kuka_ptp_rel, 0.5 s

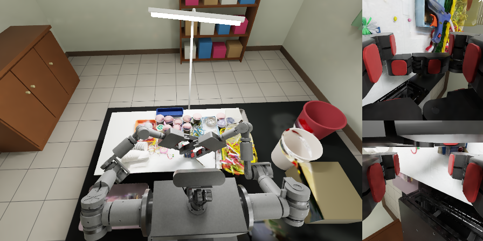R joints 145 -89 -91 -69 52 112 25, 426 -1 82, 0 72 -70, 1 -70 -72, 106. L joints -133 -83 141 -84 -72 63 -50, 477 -75 89, 1 -82 -57, -1 -57 82, 106. Camera -127 54 1184, 62 -2 -79, -4 -100 -1

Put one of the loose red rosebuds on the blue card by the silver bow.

R: PTP_REL {A1 0.24, A2 -0.81, A3 -0.47, A4 0.57, A5 -0.51, A6 -0.77, A7 0.21}
R: GRIP(105.6)
L: PTP_REL {A1 0.17, A2 0.97, A3 -0.58, A4 -0.45, A5 -0.71, A6 0.44, A7 0.57}
